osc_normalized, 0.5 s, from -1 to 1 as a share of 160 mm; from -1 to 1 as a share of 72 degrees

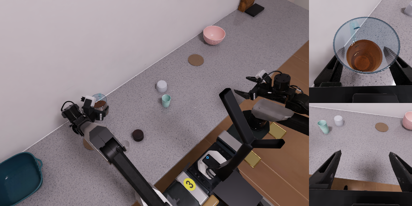R 133 -317 210, 92 6 -38, 10 -99 6, 94. L 560 234 107, 48 -77 -42, -85 -52 0, 80. Camera -50 417 1024, 40 -37 -84, -67 -74 0

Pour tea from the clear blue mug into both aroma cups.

[0.000, 0.000, 0.000, 0.000, 0.000, 0.000, -0.98, 0.006, -0.001, -0.193, 0.001, -0.005, -0.004, -0.38]
